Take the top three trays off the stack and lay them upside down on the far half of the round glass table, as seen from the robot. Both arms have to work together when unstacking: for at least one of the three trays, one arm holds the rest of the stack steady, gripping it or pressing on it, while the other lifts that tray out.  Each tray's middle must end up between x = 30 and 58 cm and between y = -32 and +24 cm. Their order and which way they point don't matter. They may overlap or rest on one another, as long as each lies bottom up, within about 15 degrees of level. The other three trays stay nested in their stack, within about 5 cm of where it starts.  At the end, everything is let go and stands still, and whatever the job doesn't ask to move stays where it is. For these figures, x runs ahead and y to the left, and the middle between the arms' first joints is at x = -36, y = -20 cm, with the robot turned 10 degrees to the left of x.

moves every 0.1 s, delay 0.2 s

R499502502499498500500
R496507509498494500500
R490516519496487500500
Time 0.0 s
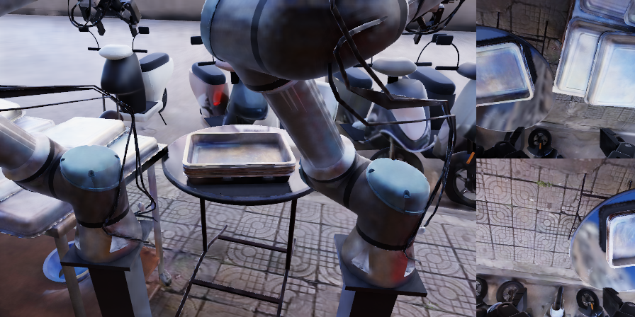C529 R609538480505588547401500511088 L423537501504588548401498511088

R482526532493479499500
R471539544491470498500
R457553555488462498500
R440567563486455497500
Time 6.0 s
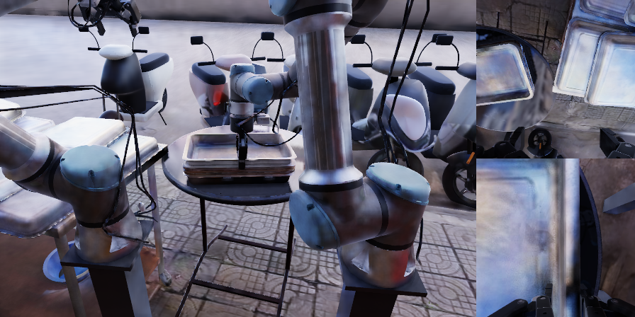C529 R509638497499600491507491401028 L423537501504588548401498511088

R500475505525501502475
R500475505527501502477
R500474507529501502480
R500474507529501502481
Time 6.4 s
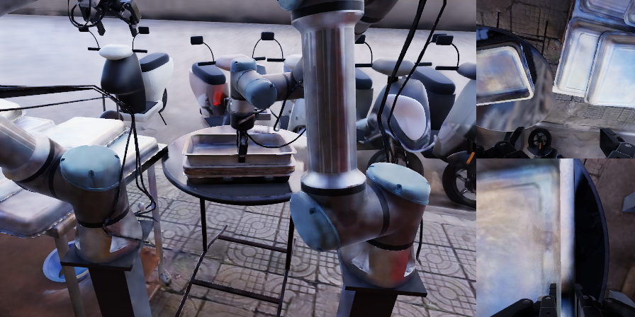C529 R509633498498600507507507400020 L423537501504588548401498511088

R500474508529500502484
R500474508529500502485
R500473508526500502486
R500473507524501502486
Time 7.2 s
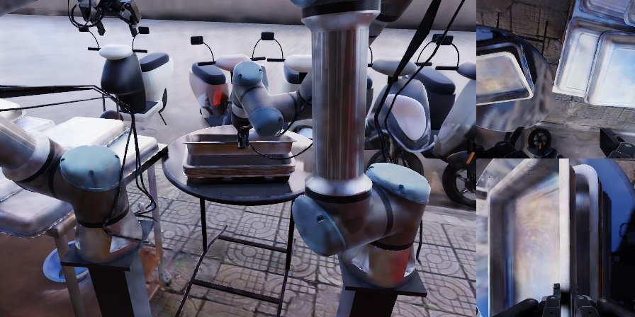C529 R509621502496586550505550414013 L423537501504588548401498511088

R501474501503500500490
R501474501
R501480501
R500484502
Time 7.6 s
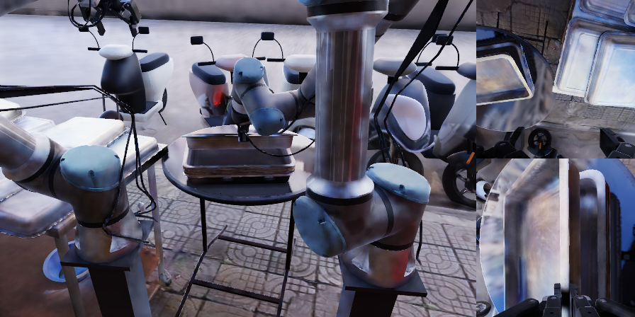C529 R509616502495584553505554416012 L423537501504588548401498511088

R500490502
R499494502
R499496501
R499497501
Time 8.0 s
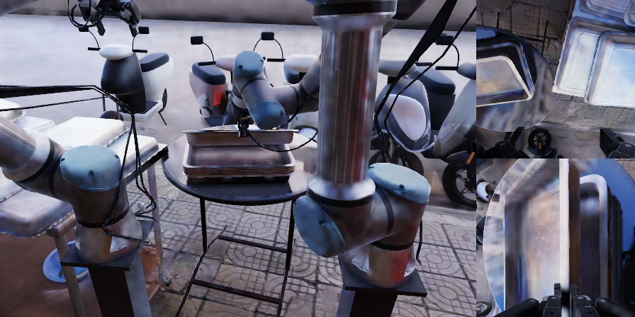C529 R509612502496584554505554416012 L423537501504588548401498511088

R499497501
R500497501
R500497501
R500497501
R500498501
R500498501
R500498501
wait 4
R500498504500501501490
R500492512500504503490
R500483525498508505490
R501472540497513507490
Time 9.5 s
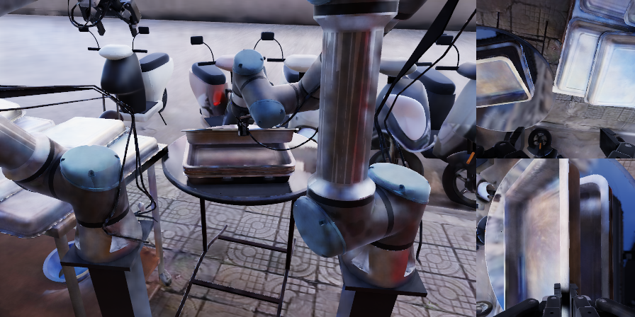C529 R509611503495584554504554416012 L423537501504588548401498511088

R503459555496518510490
R507445567495523512490
R513432575494527515490
R519419579493530516490
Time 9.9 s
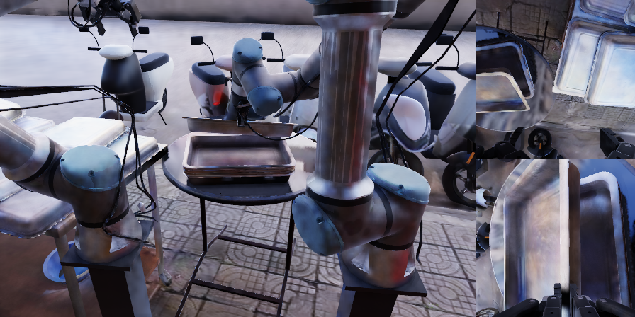C529 R509604511496585553494553415012 L423537501504588548401498511088

R526407578492533518490
R533398573492535519490
R528420553494527514490
R533416546494528514490
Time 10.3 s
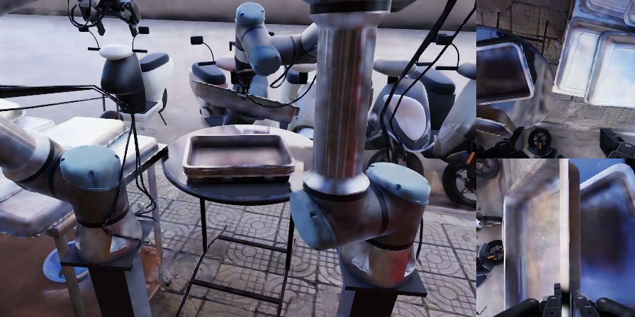C529 R513583532497587548463544418012 L423537501504588548401498511088

R536413539494528514490
R541406535494530515490
R543403528494531515490
R543408520494530515490
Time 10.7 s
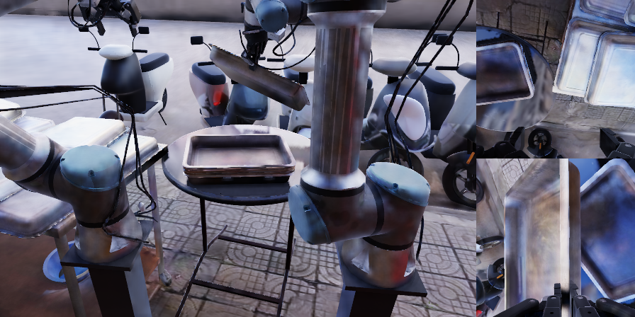C529 R520564542497589545442535427012 L423537501504588548401498511088

R539418513495526513490
R533432507496522511490
R524451503497516508490
R516469501498510505490
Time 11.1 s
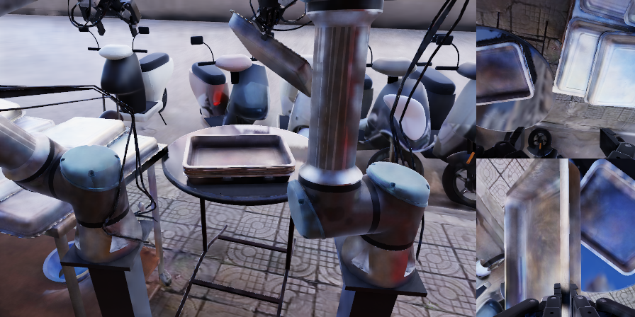C529 R531540548497591541420523444012 L423537501504588548401498511088

R509483501498506503490
R505492501499503501490
R503497501
hold
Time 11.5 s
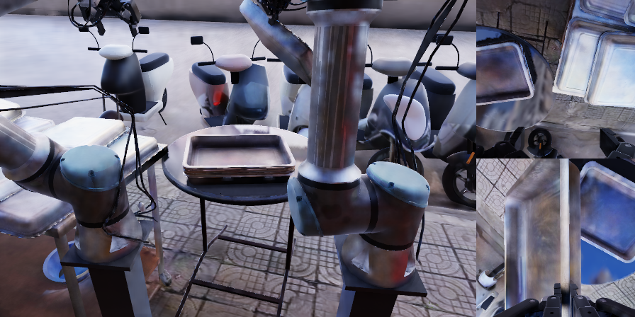C529 R534532548497592540415519450012 L423537501504588548401498511088

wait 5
R498503503499500501490
R494508511499501505490
R488516524497502509490
R481527539496504515490
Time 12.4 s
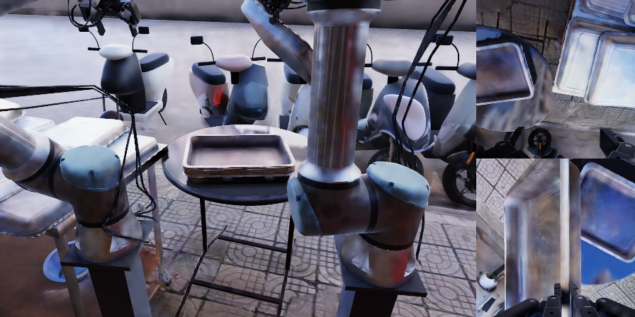C529 R535532549497592540415518451012 L423537501504588548401498511088

R475537555494506521490
R470548570492508527490
R467558582489509533490
R466566591487511538490
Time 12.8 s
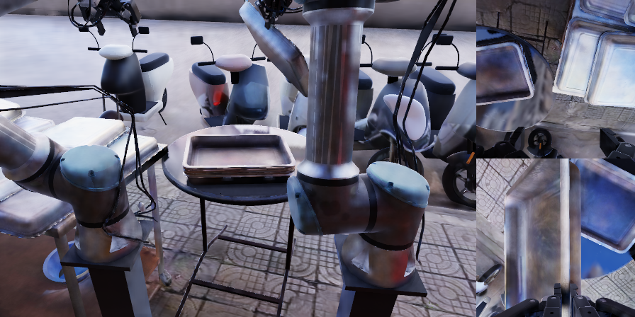C529 R531538557488592537412507453012 L423537501504588548401498511088

R468573596485512541490
R473578599484513544490
R479581599483514546490
R487582596482514547490
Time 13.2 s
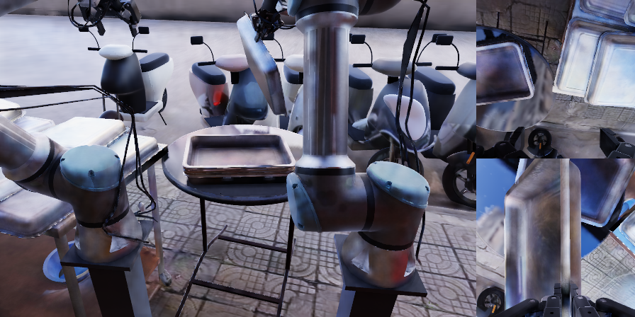C529 R523553578463588529411476462012 L423537501504588548401498511088

R495582591481514548490
R504580583481514547490
R512577574481513546490
R519572564482512544490
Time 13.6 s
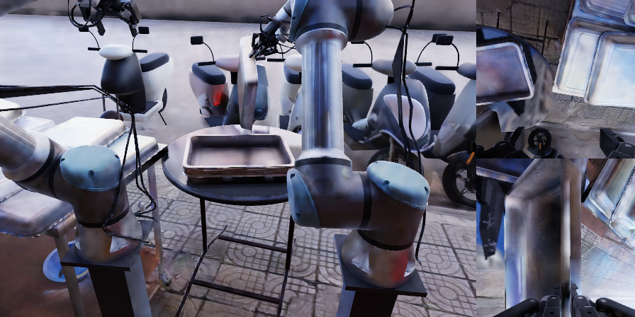C529 R519576605432570522427434481012 L423537501504588548401498511088

R524566554483510541490
R527558544485509537490
R527550534487507532490
R524540525489505526490
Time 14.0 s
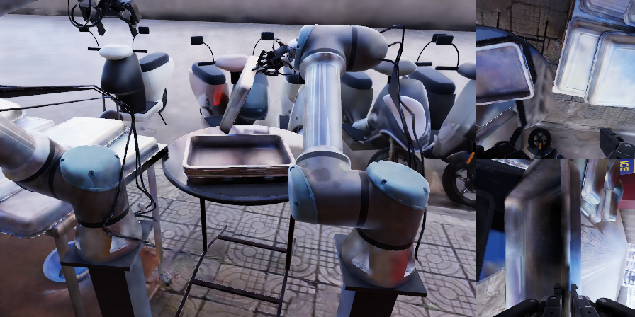C529 R522591619415548521451413497012 L423537501504588548401498511088

R519529517492504519490
R512518510495502512490
R507510505497501507490
R503504503499501504490
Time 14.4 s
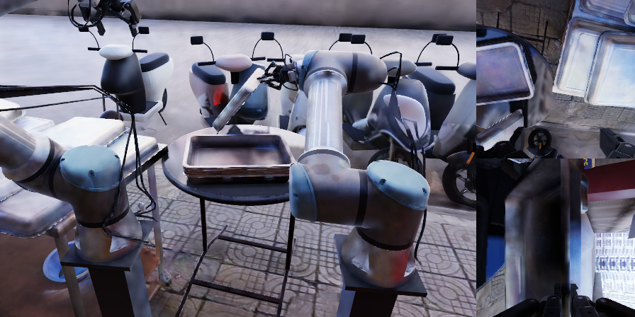C529 R529603626407528522473404509012 L423537501504588548401498511088

hold
hold
hold
hold
